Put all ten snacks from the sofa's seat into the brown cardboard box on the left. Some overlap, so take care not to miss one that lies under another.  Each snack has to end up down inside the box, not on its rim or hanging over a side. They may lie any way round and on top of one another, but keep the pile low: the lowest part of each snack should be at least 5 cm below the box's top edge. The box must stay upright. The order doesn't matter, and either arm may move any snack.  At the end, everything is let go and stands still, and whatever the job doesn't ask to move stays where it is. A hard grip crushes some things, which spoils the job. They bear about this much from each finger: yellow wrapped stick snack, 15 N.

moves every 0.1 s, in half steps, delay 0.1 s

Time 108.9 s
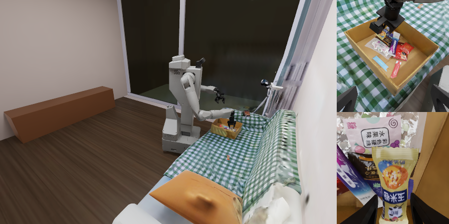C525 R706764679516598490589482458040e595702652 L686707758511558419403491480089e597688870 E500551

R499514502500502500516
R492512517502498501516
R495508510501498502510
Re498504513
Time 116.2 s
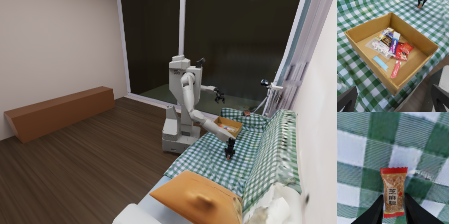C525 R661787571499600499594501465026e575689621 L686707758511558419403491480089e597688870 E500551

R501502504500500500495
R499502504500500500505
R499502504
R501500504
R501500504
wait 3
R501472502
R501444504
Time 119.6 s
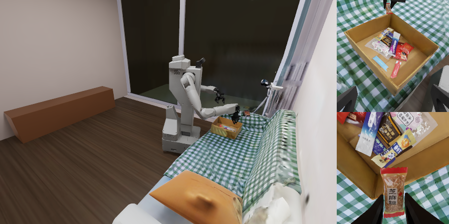C525 R711740677513599501590488543026e603690637 L686707758511558419403491480089e597688870 E500551

R544524579498486499500e557490546
R538534560496488499500
R536548537498492499500
R528564531496492499500
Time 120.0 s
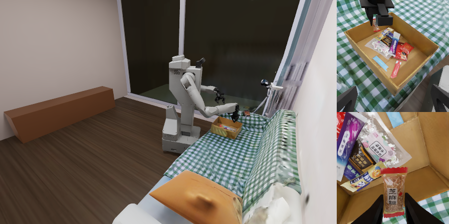C525 R719749695516599502584486552026e612691648 L686707758511558419403491480089e597688870 E500551

R514582519496492501500
R505590509496492501500
R499574498
R497560488
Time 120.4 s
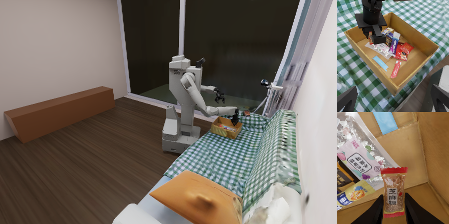C525 R721766698516599501581486556026e615692655 L686707758511558419403491480089e597688870 E500551

R500536485
R499524484
R500508485499502502516
R500500487499502502516
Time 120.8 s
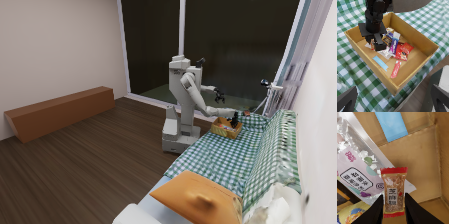C525 R721772698516599501582486556031e615694657 L686707758511558419403491480089e597688870 E500551

R500496487498502501510
R500496485
R502496485
R499496484
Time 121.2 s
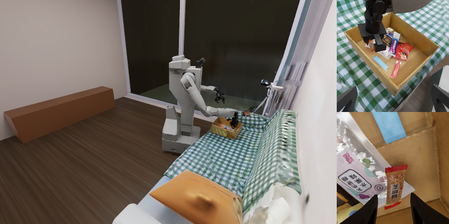C525 R721772698516599501582486556041e615694658 L686707758511558419403491480089e597688870 E500551

R500496487
R500496492
R501496496
R501496498
hold
R499468498
R499438498
R504390501502500499540
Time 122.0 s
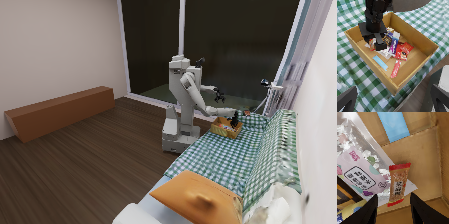C525 R720768698514599500582488556041e615693655 L686707758511558419403491480089e597688870 E500551

R508354498501500498540
R499352496501500496534
R482370497501500496514
R457422496499500498506
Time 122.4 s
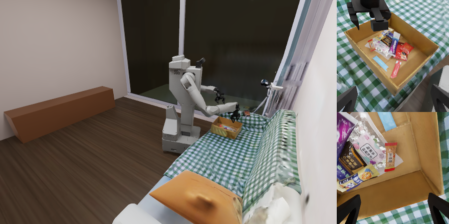C525 R719738697516599500582486556088e613689647 L686707758511558419403491480089e597688870 E500551

R439462497
R454492499e477492465
R479504498e492490479
R499502496
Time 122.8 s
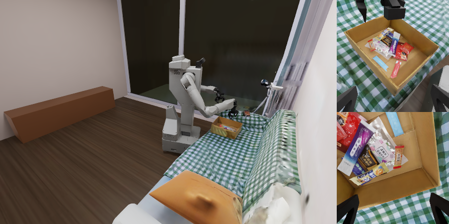C525 R710736697514599499581489557089e610688642 L686707758511558419403491480089e597688870 E500551

R508492498
R506494500
hold
hold
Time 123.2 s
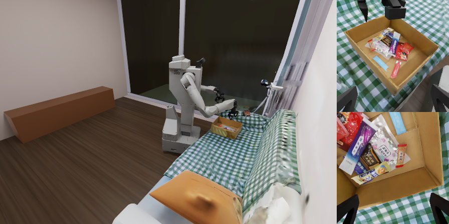C525 R711736696515599499582488556089e610688641 L686707758511558419403491480089e597688870 E500551

hold
hold
hold
hold
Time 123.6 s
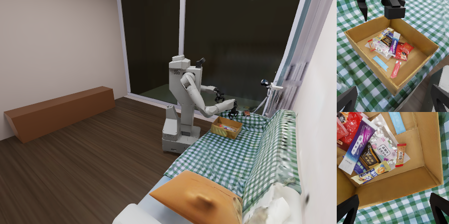C525 R711735696516599499582487556089e610687641 L686707758511558419403491480089e597688870 E500551

hold
hold
hold
hold
